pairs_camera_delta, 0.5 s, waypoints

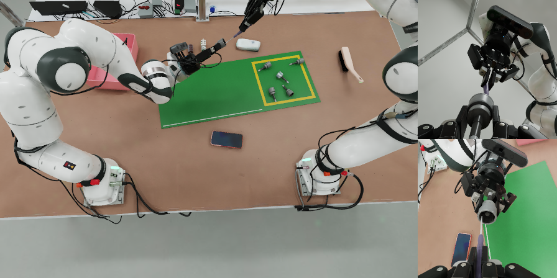R 126 -411 746, -48 57 66, -5 -77 63, 10. L 40 -369 807, 83 -33 -45, -27 48 -83, 32. Camera 1018, 1 -31 -95

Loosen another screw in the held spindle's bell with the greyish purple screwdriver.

R: position x=-3 y=-1 z=+4 rotation rx=-0.3 ry=-0.2 rz=+0.1 grip=-9 | L: position x=+0 y=+0 z=+0 rotation rx=-0.1 ry=+0.0 rz=+0.0 grip=-32
